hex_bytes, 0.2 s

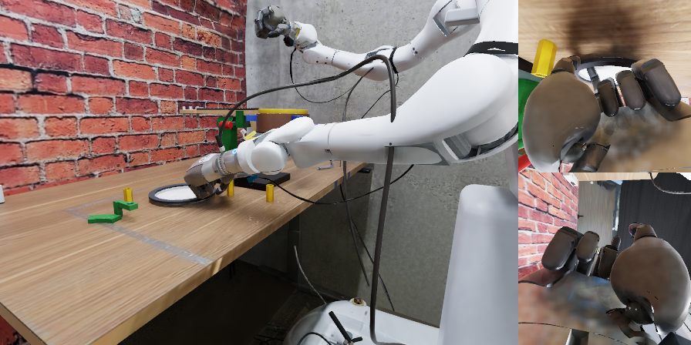R 20 -237 1006, -34 71 -61, 83 54 16, 24, tips -64 -146 228, -60 -176 227, -30 -140 134, -6 -137 139, 10 -146 127. L -128 227 773, 0 86 50, -100 -1 0, 14, tips -55 158 215, -55 182 216, -28 153 120, -7 157 116, 12 161 110. Camera 242, 0 22 98, 100 0 0

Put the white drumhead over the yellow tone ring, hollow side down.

800800800800800800B978008008008008008008008008008008008008008008007A280076B7F07FF80BFFF800800800800800800800800800800800800800800800
